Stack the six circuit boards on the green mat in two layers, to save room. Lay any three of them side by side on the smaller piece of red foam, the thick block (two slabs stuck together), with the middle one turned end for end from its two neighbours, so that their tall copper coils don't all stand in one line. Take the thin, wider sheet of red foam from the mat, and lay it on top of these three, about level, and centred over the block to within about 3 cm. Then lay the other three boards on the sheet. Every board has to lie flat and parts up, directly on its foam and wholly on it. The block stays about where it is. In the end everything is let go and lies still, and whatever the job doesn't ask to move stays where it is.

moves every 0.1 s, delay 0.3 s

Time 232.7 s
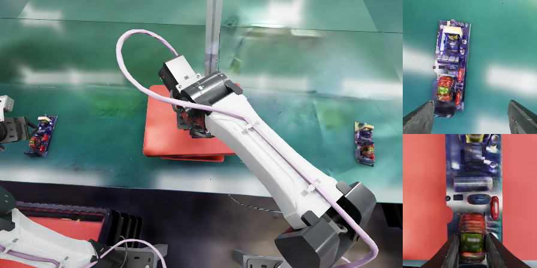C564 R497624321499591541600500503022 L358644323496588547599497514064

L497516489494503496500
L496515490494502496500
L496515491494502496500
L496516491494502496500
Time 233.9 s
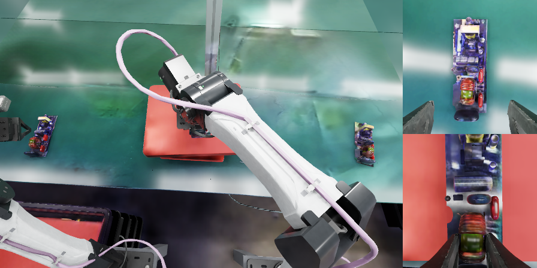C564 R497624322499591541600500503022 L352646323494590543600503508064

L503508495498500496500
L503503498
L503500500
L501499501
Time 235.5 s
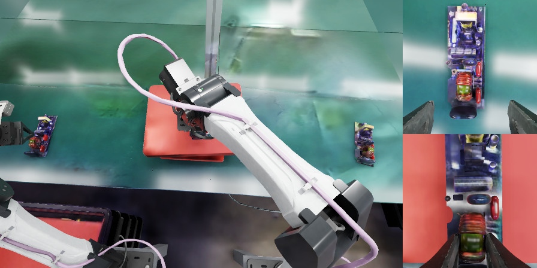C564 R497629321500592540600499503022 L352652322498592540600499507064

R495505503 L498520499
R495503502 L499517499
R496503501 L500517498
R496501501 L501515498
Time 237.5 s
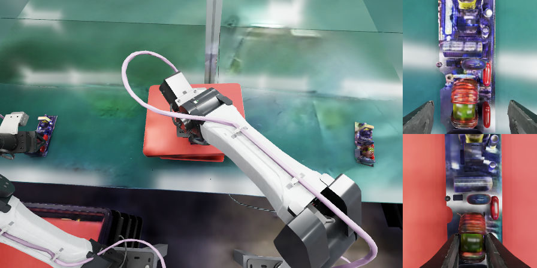C564 R496635321499592540600500503022 L351666321499592539600498506064

R500498500
R500500500500501500490 L500499500500500501460
R500502500 L500499500500500501460
R500505500 L500499500500500500462
R500507500 L502498500500500500483
R500508500 L503498500500500499487
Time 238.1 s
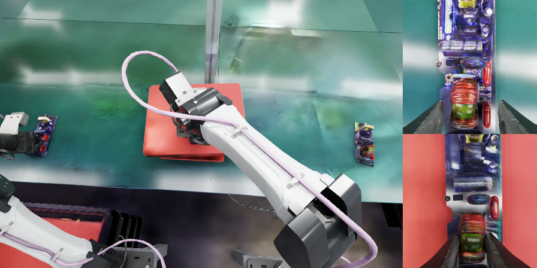C564 R496635321499591540600500502022 L351666321499592540600499506025

R501509499 L502498500500500499487
R501509498499500499529 L502498500500500499487
R501508498499500499529 L502498500
R501508497498500499522 L502498500
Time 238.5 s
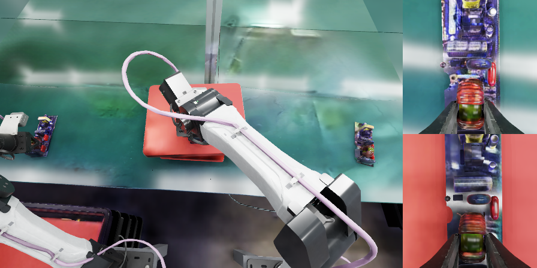C564 R496635322499591541600500502022 L351666321498592540600499506022

R503509494497500499500 L502498500
R503501493496500499500 L502488500
R503492493496500499500 L502477500
R502476494497499499500 L504464501
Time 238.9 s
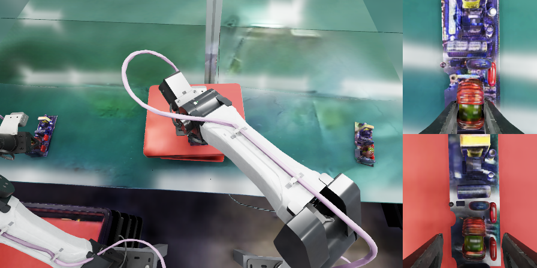C564 R495635323499590544600501502050 L351666321498592540600499506022

R501463496 L506452503
R505460496 L512446506503501503490
R512465494495500498500 L517440508504501506490
R527482492493501496500 L524439511506500507490
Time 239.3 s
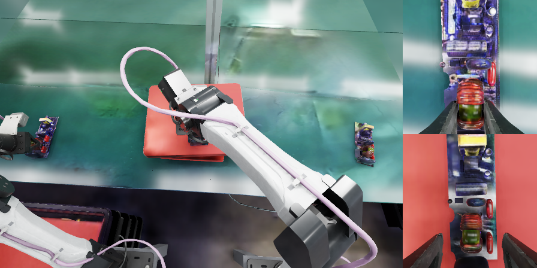C564 R495628323498590544600501501050 L353664319504593536600494507022

R540494493491501496500 L529445511506500507490
R549507493490501496514 L532455508504499506490
R553505493492501498514 L531463506503498505490
R548501492495500500508 L530466505503497506490
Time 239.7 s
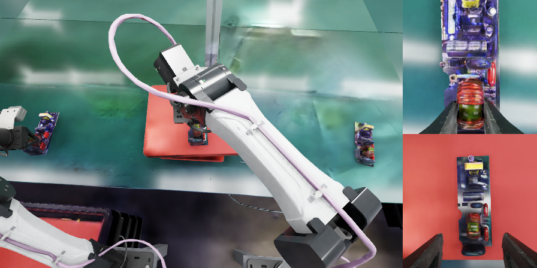C564 R498618323498590544600502500050 L362652320504593537600494504022

R543500493496499501500 L530466505504496506490
R541502496497499501500 L530465507505496507490
R540505498497499502500 L529464508506496507490
R540508498497498502500 L528466509506497507490
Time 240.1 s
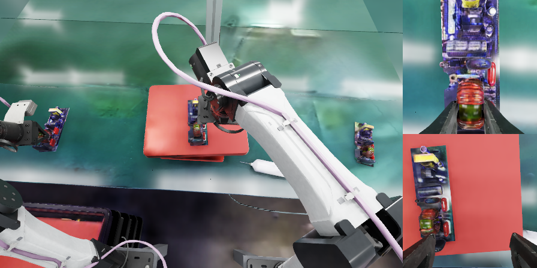C564 R515619321503592539600499495063 L375647319505594535600493504022

R540507498497498502500 L528468510506497507490
R539506499498498502500 L529470509506497507490
R538506499498498503500 L530471509505497507490
R538508498498498503500 L531472508506496506490
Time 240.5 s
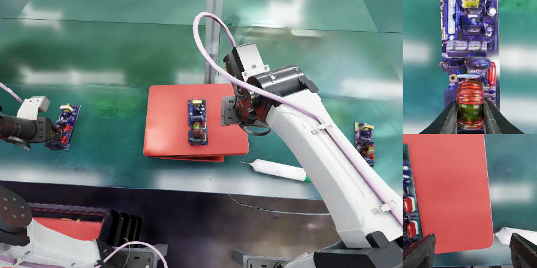C564 R530621321505593537600498492063 L388641319505594535600494503022

R538509498498497503500 L530472509506496506490
R537509498498497503500 L530474507506496506490
R536509499499497503500 L530474508506496506490
R536509499499497503500 L531475507506496506490
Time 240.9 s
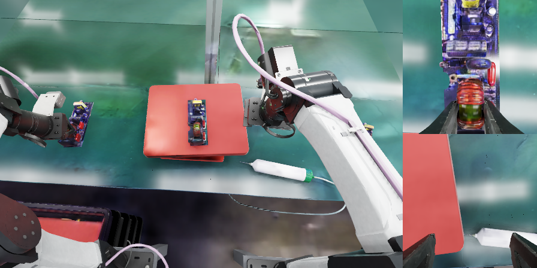C564 R544623320505593535599499488063 L401637320505594534600494502022

R536509498499498503500 L531475507506496505490
R537509499499498503500 L531476506506495505490
R536509498500498503500 L531476506507495505490
R536510499500497503500 L531477506507495505490
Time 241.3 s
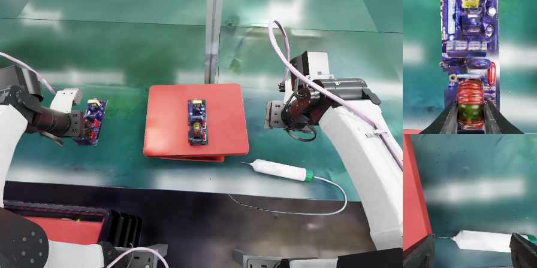C564 R558627320506594534599499485063 L414634320504594534600496500022

R536511499500497503500 L531477507507495505490
R536510500500497503500 L531477508507494505490
R536513500500497503500 L531478507507494504490
R536516500499497503500 L531478507508494504490
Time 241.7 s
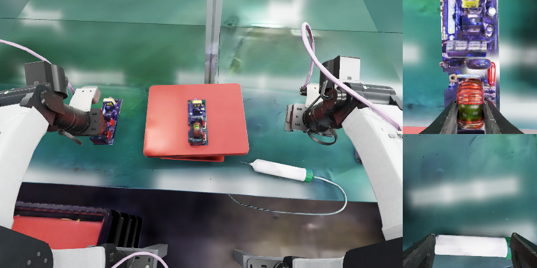C564 R572629319507594534598499482063 L428631319504594533600496499022

R536520501498497503500 L531477508508494504490
R536522501498498503500 L531476509509494504490
R536521502499498503500 L531476510509493504490
R536518503500498503500 L531475513510493504490
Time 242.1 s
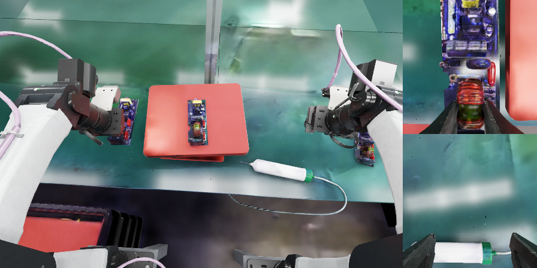C564 R586630318509593536598498479063 L441630318503595531600497498022

R537517503500497503500 L532474515511493503490
R538516504501497504500 L532477517512493503490
R539513505502497503500 L533481516511493503490
R539512506503498503500 L533487517509493503490
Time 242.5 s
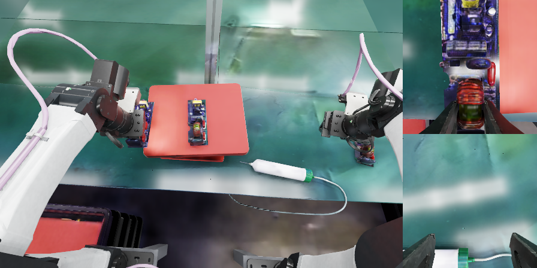C564 R599635317510594534597498476063 L455629316502595531600499498022

R538512505503498503500 L533489518509493502490
R538513505503498503500 L530490518509493502490
R538514505502498504500 L527490518510493502490
R539514504503498504500 L523489518510493502490
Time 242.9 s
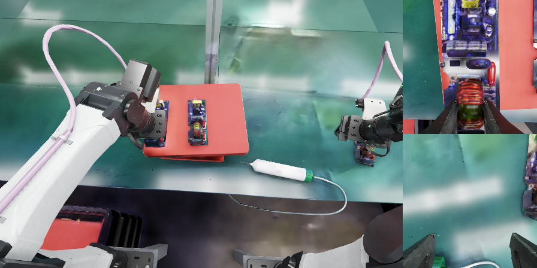C564 R613639316511593534597498474063 L468628316501595531600500497022

R538515504503498504500 L519489519511493502490
R536515503503498504500 L510487519511494501490
R533514504503497503500 L503486519511494501490
R524512504503497503500 L499484520511495501490
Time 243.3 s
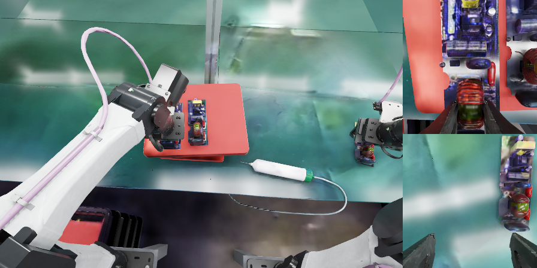C564 R627642316513593535596498471063 L477630315500595531600501499022

R519511503503497503500 L499484520511495501490
R516510503502497504500 L499484520511496501490
R515509504503497504500 L499484520511496501490
R513510503502498504500 L500485519510497501490
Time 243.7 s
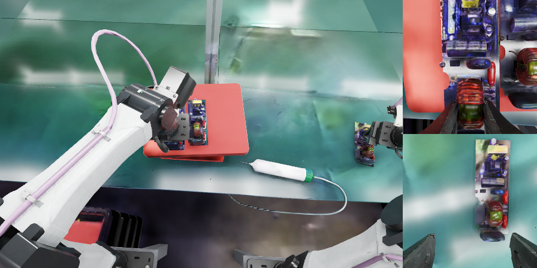C564 R636645315514592536595497470063 L478631315499595531600501500022

R507511501501498505500 L500489514507498501490
R506510502501497505500 L500494508504499501490
R505510502501497505500 L500500503
R506510500501498505500 L500502500
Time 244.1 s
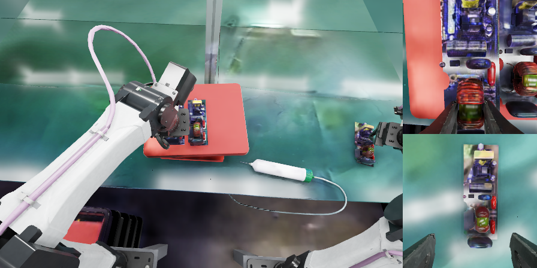C564 R642645315515592537595497470063 L478627319498592538600501503022

R506512498501498505500 L501502499
R506512499501498505500 L501501498
R503511499501498505500
R501509501501498505500
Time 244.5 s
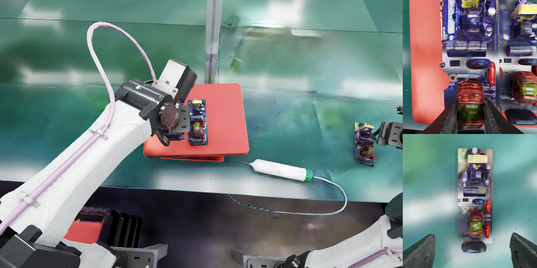C564 R644646316515591538595496470063 L478627320497592540600502504022

R499508501501498505500
R499508501501498505500
R498509501501498505500
R498509501501498506500
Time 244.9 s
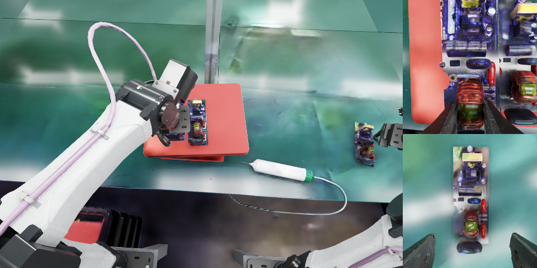C564 R645646315516591538595496469063 L478627320497592540600502504022

R498509500501498505500
R498505499500498503500
R498502499
R498500500
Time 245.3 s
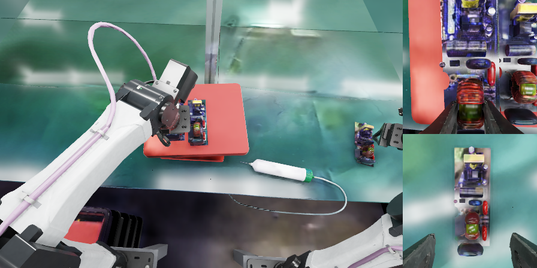C564 R645648316512591539595500470063 L478627320497592540600502504022

hold
hold
hold
hold
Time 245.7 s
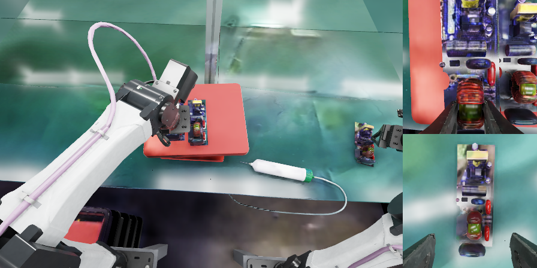C564 R645649315510592539596501472063 L478627320497592540600502504022

R502509499500501500500 L498508499
R504519496 L496516499500502500490
R505528496500502500500 L497522499
R504533494 L498520500
R504529495 L501510504503502498490
R504523498 L502504507504501497490
R504518499 L501503506504501498490
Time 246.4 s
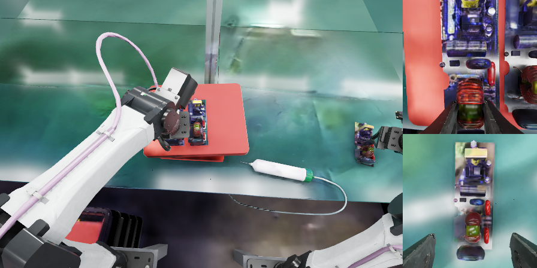C564 R645654315510592539596501471063 L477634318495593536600504503022

R503517499 L500503505503501498490
R501517498 L499504503
R500517497 L499501503
R500517497 L499500503
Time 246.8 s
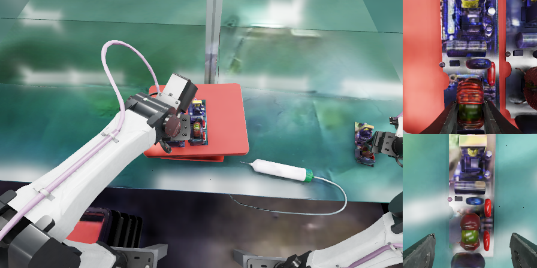C564 R646658315511591539596501471063 L478636319497593537600503502022

R500517497 L499499503
R500515497 L498499502
R499512497 L498499502
R499509497 L498499502
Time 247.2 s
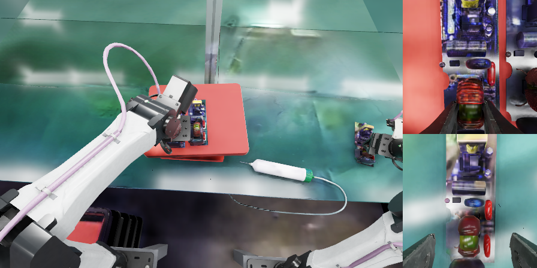C564 R646661315511591539596501470063 L478637319497592538600502502022

R499508496 L498498502
R499508496 L498497502
R498508496 L499497501
R499506496 L499496500
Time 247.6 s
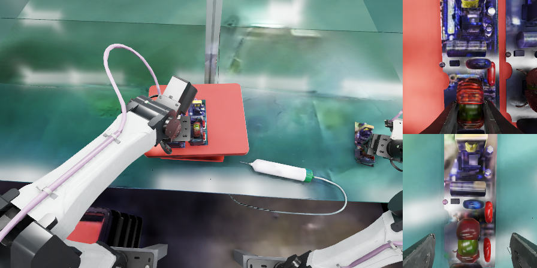C564 R647662315512591540596501471063 L478638319498592538600502501022

R500504498 L500496500
L500497500
hold
hold
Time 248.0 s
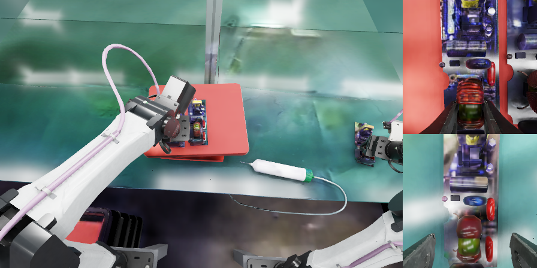C564 R646664314511591539595501470063 L477637319498592539600502501022

hold
R499500500500501500460 L499502500
R499500500500501500460 L499505500
R499499500500501500462 L499507500
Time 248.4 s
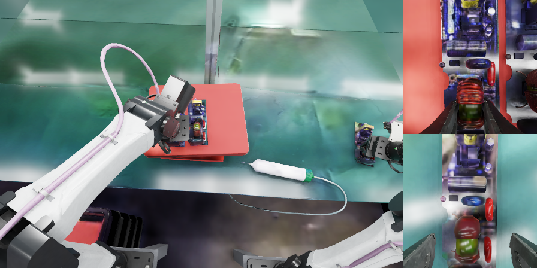C564 R646664314511591539595501470063 L477637319498592539600501501022

R501498500500501499483 L499508500
R502497499499501499488 L500506501
R502498499499501499488 L500505501
R502498499499501499488 L500504501500501500529
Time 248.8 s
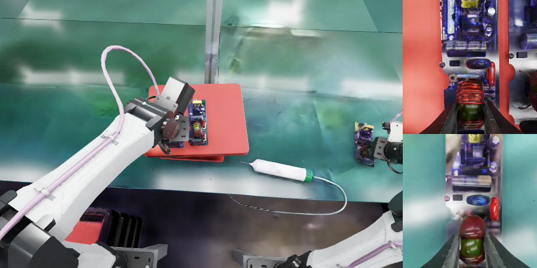C564 R646665314510591540596503470021 L477638319498592539600501501022

R502498500 L500505500500501500529
R502498500 L500504499500501500521
R502498500 L499506496
R502487499 L499500495496500502500
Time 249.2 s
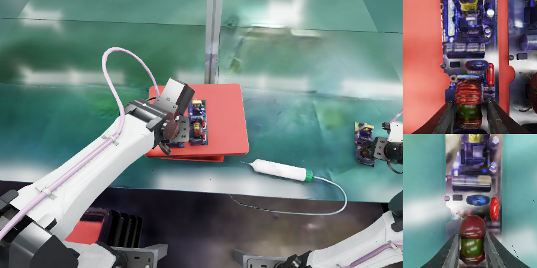C564 R646665314510591540595503470021 L477638320499591541600500501049

R502475499 L498494494496500502500
R499463500 L498481494496500502500
R495452503 L499470495496500502500
R484447506504497499490 L497463494496500502500
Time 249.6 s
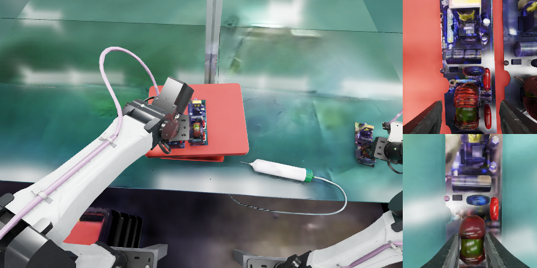C564 R646664313511592537595501469021 L478637321500591542600500501050

R476443507506497498490 L494463491495500502500
R466442509507495498490 L482474485493501503500
R458447510507495498490 L470483482492501504500
R454456509506495499490 L461494480491502504540
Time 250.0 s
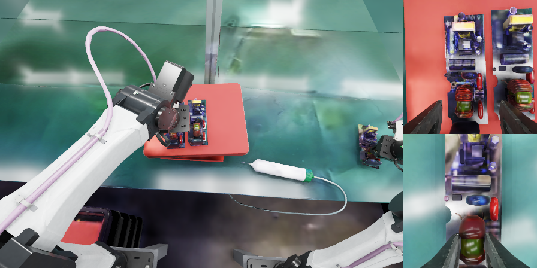C564 R644658311510594533594501467021 L479623323502589546600498501050

R453464506505495500490 L460499480492503503540
R455467505505496500490 L462506481492505502522
R456467506506496499490 L463514480492506501500
R456466506506496499490 L464520481491506501500
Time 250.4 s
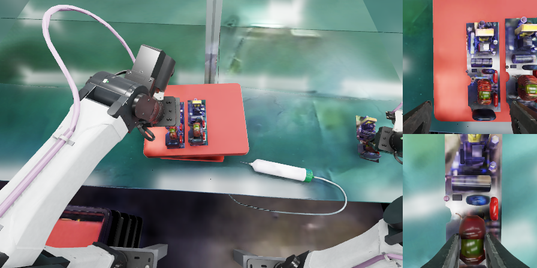C564 R632647313510593534596501471021 L467616321499589545600499503088

R455465507507496499490 L466521483492506501500
R455467507507496499490 L468519486494507500500
R454469507506496499490 L469518488495507500500
R454471506506495500490 L468516489496507500500
